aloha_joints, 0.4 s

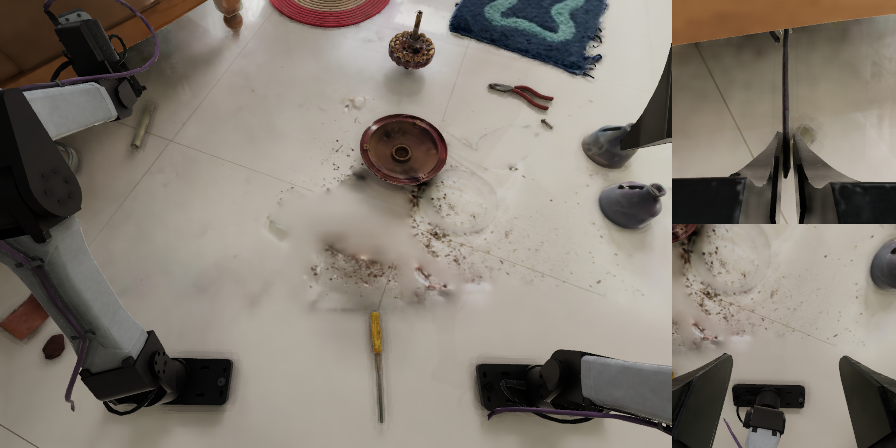R joints -11 86 110 -87 -6 -10, 276 -353 306, 47 1 -88, 1 -100 -1, 87. L joints 14 130 94 13 -23 -9, 589 523 100, 72 59 -37, 63 -78 -1, 8. Camera 42 23 580, 40 2 -91, 2 -100 -1
[0.249, 2.270, 1.643, 0.220, -0.402, -0.156, 0.09, -0.199, 1.493, 1.914, -1.514, -0.105, -0.179, 1.00]

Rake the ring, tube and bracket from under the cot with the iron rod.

[0.301, 2.529, 2.125, 0.007, -0.319, -0.125, 0.00, -0.199, 1.493, 1.914, -1.514, -0.105, -0.179, 1.00]
